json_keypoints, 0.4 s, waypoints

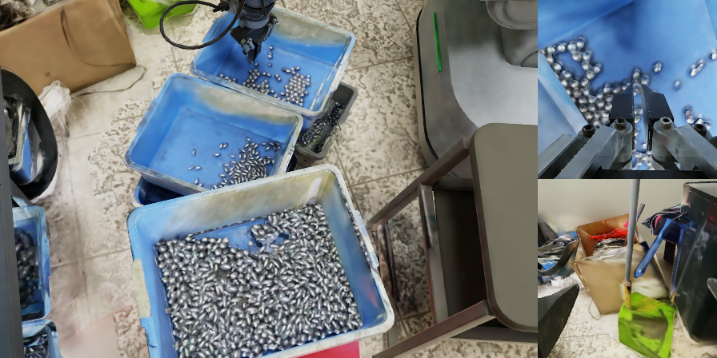R 412 -322 523, 92 27 -28, 28 -96 -2, 101. L 427 93 226, 7 -6 -100, -71 -71 -1, 7. Camera 365 824 1121, 1 -46 -89, -100 -6 2
{"right": {"points": [301.2, -354.8, 556.5, 394.8, -263.8, 524.2, 428.6, -380.4, 522.0]}, "left": {"points": [419.1, 100.1, 345.9, 417.6, 83.9, 226.2, 436.6, 102.9, 226.4]}}

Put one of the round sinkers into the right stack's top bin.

{"left": {"points": [418.3, 95.2, 320.4, 419.1, 81.3, 200.8, 433.2, 95.4, 200.9]}}
